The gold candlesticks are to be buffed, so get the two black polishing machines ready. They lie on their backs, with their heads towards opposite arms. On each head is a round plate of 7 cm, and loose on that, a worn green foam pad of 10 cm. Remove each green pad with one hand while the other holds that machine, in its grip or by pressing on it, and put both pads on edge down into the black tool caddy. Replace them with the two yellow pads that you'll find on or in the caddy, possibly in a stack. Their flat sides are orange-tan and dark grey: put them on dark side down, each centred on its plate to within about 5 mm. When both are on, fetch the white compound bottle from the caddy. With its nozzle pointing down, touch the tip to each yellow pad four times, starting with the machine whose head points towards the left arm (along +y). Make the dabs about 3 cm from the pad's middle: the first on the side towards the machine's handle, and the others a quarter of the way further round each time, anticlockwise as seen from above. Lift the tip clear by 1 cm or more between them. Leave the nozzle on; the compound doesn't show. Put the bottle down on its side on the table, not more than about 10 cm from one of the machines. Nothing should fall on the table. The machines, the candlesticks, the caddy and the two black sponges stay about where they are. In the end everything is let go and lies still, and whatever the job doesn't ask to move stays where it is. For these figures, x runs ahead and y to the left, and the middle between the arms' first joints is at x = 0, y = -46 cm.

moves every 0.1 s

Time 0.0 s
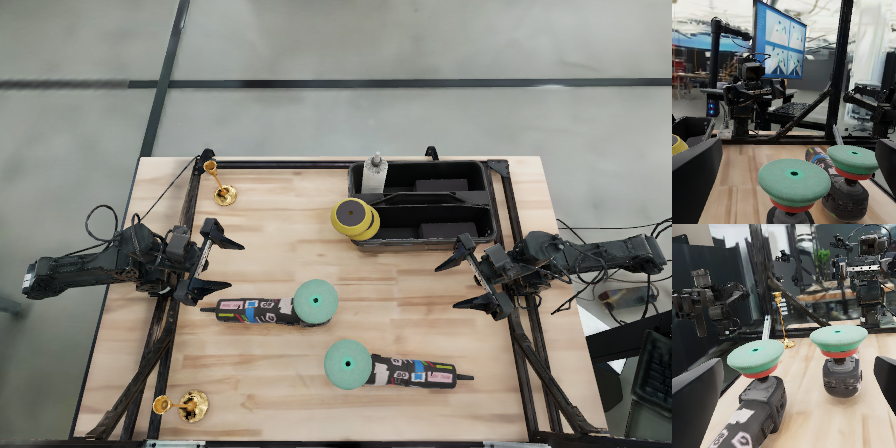C565 R558705308405496468467516593081 L451699317597485482481492402081

L501502499499500502500
L504509498497500508500
L508520495495501516500
L509529492494500524500
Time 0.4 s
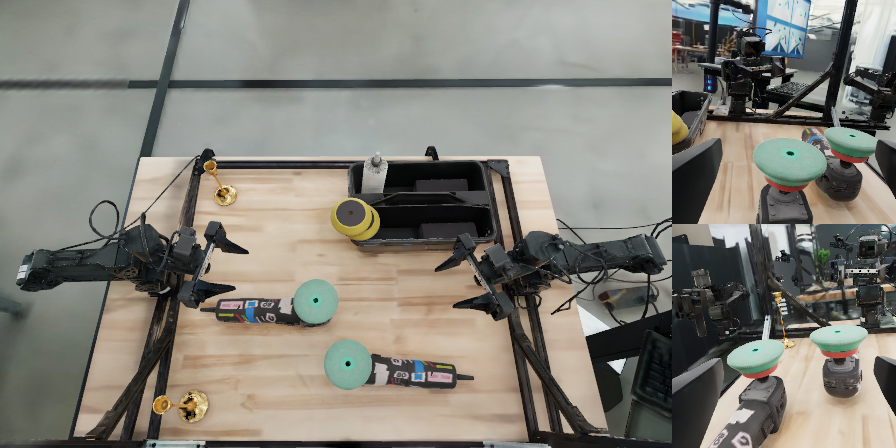C565 R558705308405496468467516593081 L453704315598499482482485403081

L508537488495500529500
L504543487498499532500
L500546487502499534500
L494545487507499534500
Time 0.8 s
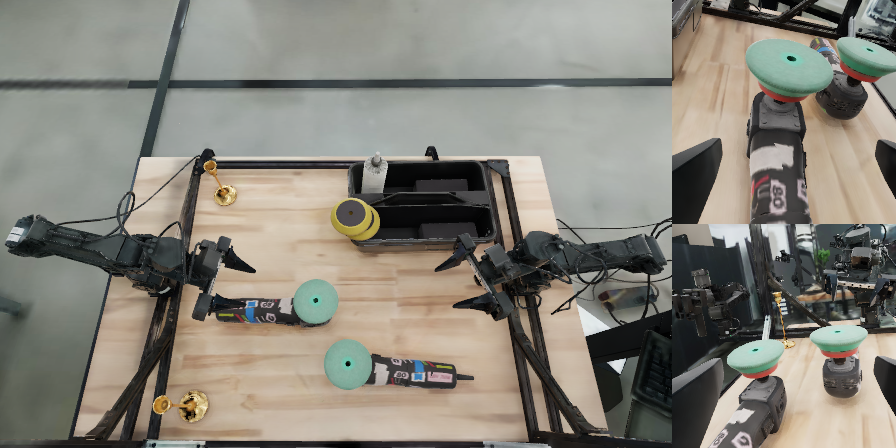C565 R558705308405496468467516593081 L454721310589542483492478403081

L490541490511498531500
L488535492514499527500
L488527495514500521500
L490519497512500515500
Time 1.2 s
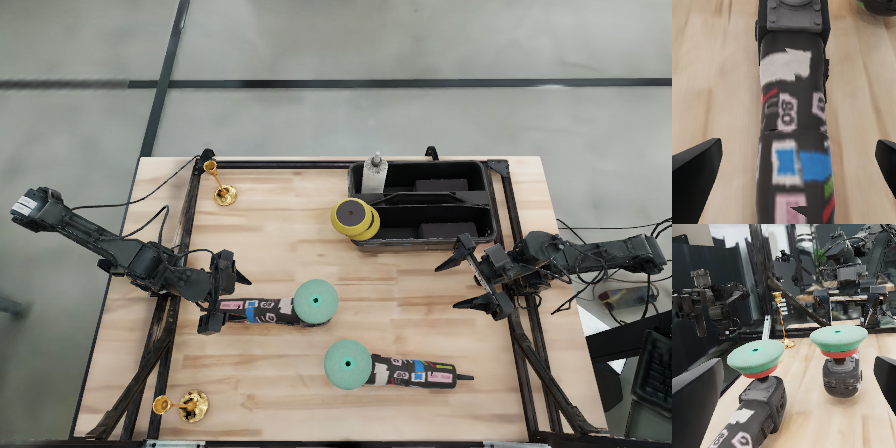C565 R558705308405496468467516593081 L449735307568573495498495400081

L493510499508500509500
L497504500503500504500
hold
hold
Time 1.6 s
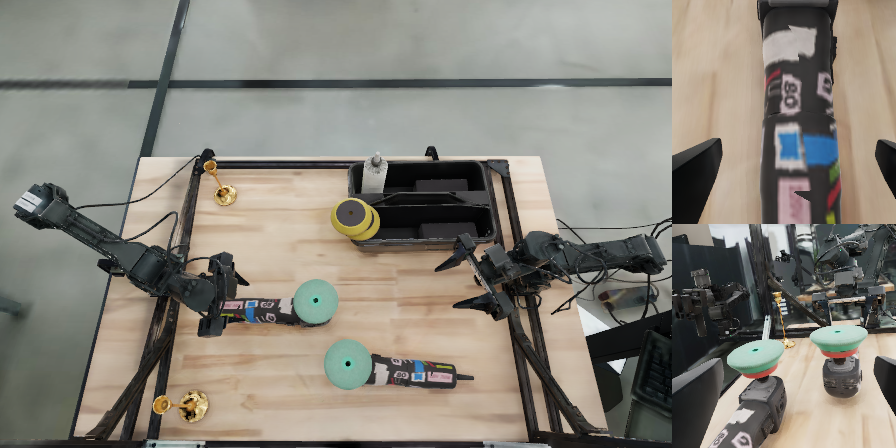C565 R558705308405496468467516593081 L448737307564577498499499400081

hold
hold
R499500500499500499500
R498498500497500497500
R496496501493501495500
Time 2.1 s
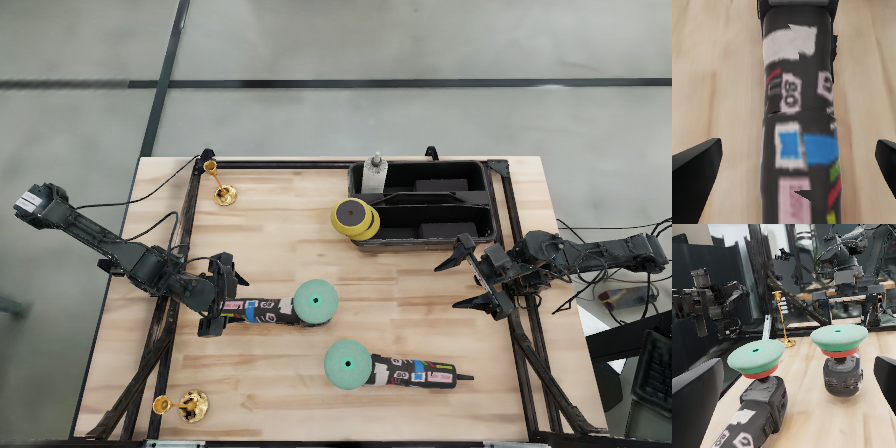C565 R557705308405497468468519593081 L448737307564577498498499400081

R493494502489502492500
R489494502486502489500
R486493502483503487500
R482494502481504485500
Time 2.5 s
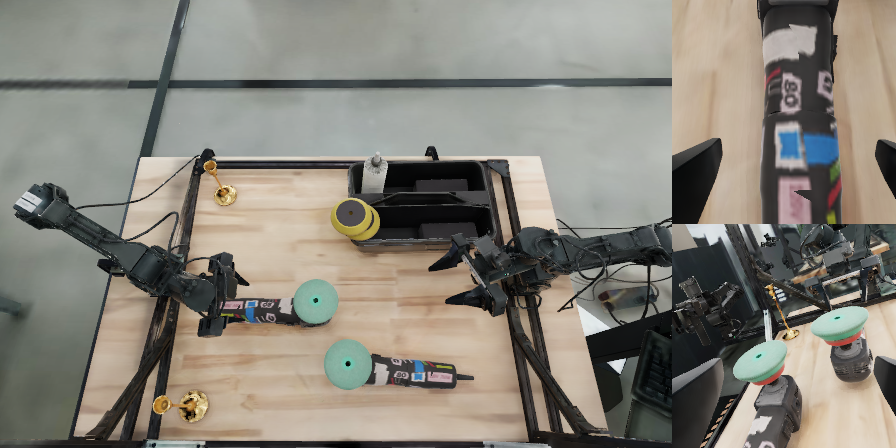C565 R553702309404506471476542588081 L448737307564577498498499400081

R478494502479505484500
R474497502478506483500
R470500501477507482500
R466503501476509482500
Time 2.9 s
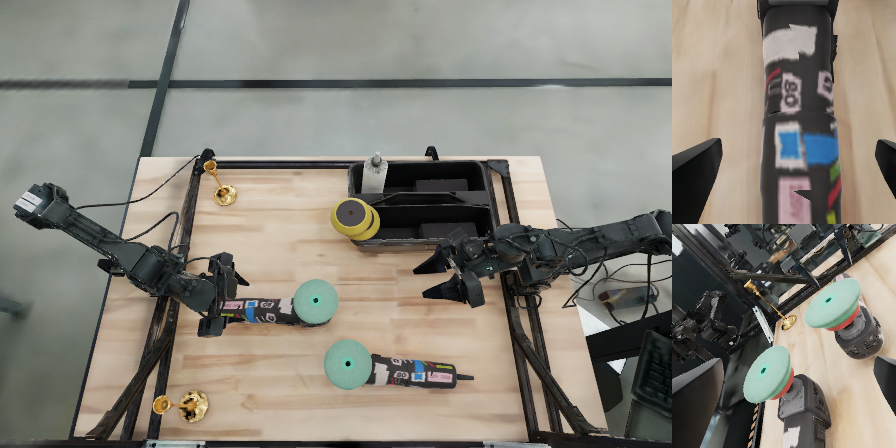C565 R542701309405521475497570572081 L448737307564577498498499400081

R463506501476510483500
R462510500477511483500
R461513500478512484500
R461517500479512484500
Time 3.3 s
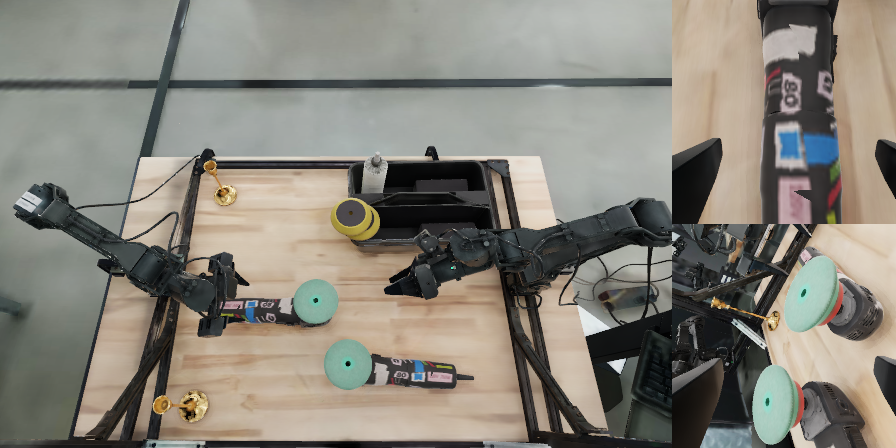C565 R527707309409538481526585545081 L448737307564577498498499400081

R463520500481512486500
R466521499482512487500
R470523499485511489500
R474521500487510491500
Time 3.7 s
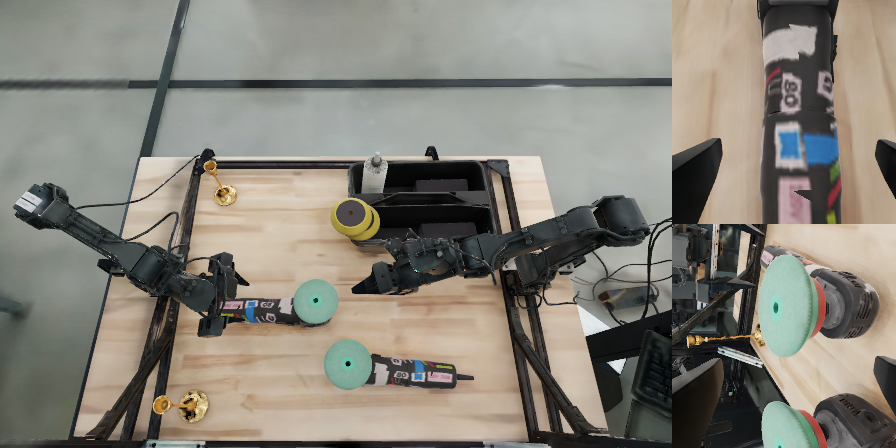C565 R514716309414549486546586519081 L448737307564577498498499400081

R479519500490508492500
R485515500492506494500
R491509500495504497500
R496504500
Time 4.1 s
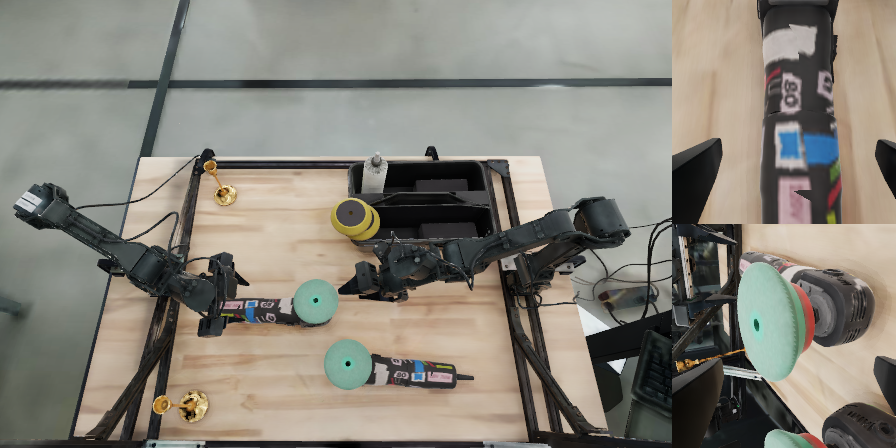C565 R509721309417554487553584508081 L448737307564577498498499400081

hold
hold
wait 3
R498503500500500499494 L502503499
R496503500500500500494 L503507499
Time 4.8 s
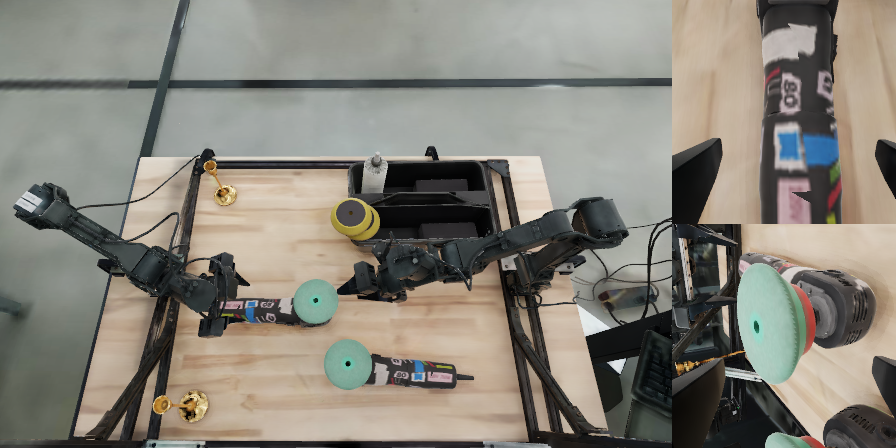C565 R508721309417554488554584508077 L448738307564577498498499400081

R495503499500500500480 L504511499
R494503499500500500483 L504513499
R493503498500500500490 L505514499500500499500
R494504499 L505512499
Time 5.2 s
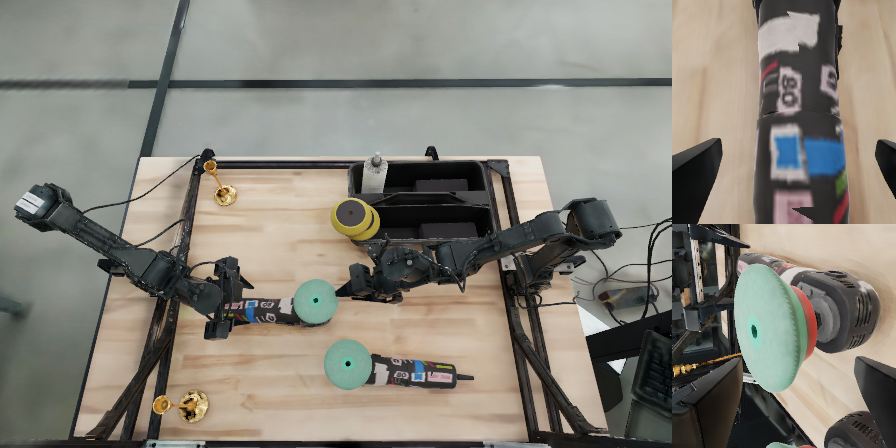C565 R506723308417554488554584508059 L450743307564577498499499400081

R494504499500500500485 L505512499
R493503499500500500485 L505513500
R493504499500500500491 L505514500
R494504499 L504512499
